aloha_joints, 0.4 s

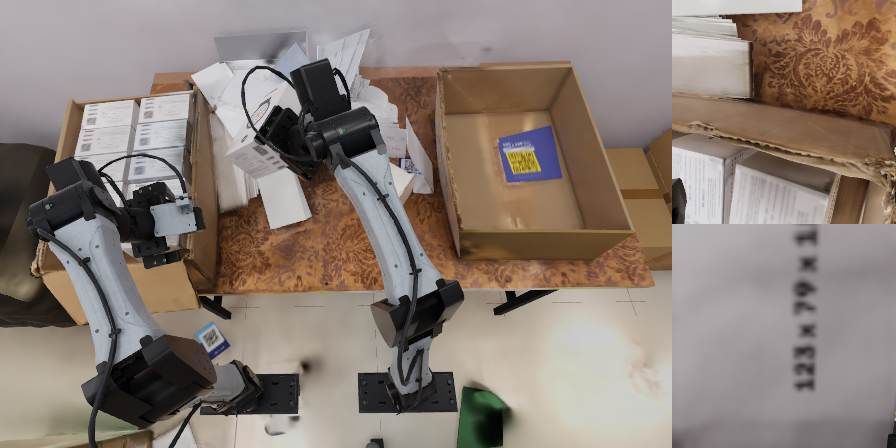R joints 23 111 130 -68 -26 58, 408 86 338, 37 63 -68, -26 -64 -73, 74. L joints 33 91 94 -81 24 110, 300 283 244, 38 -23 -90, -92 -22 -33, 98. Camera 15 -30 881, 41 1 -91, -1 -100 -1
[0.569, 1.584, 1.649, -1.417, 0.412, 1.921, 0.99, 0.409, 1.943, 2.263, -1.182, -0.450, 1.006, 0.75]

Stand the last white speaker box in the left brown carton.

[0.569, 1.341, 1.287, -0.884, 0.741, 1.692, 1.00, 0.409, 1.943, 2.263, -1.182, -0.450, 1.006, 0.34]
